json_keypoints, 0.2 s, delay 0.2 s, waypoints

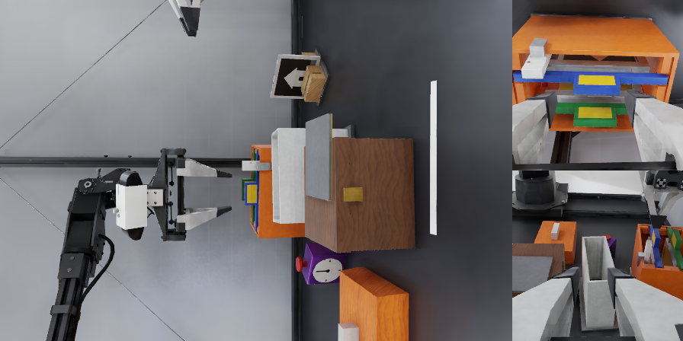R 186 -185 225, 3 100 -7, 100 -3 6, 20. L 288 51 177, 0 0 -100, 9 100 0, 49. Camera -297 11 227, 98 1 -17, -17 0 -98
{"right": {"points": [182.8, -305.1, 233.4, 166.3, -184.9, 224.0, 206.3, -185.9, 226.4]}, "left": {"points": [287.6, 51.4, 296.9, 291.2, 85.9, 176.9, 285.0, 16.8, 176.9]}}

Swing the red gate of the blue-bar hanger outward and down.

{"right": {"points": [182.4, -305.6, 234.1, 165.7, -185.5, 223.8, 206.0, -186.5, 226.5]}, "left": {"points": [297.8, 55.2, 292.9, 302.8, 89.9, 172.9, 293.5, 20.5, 172.8]}}
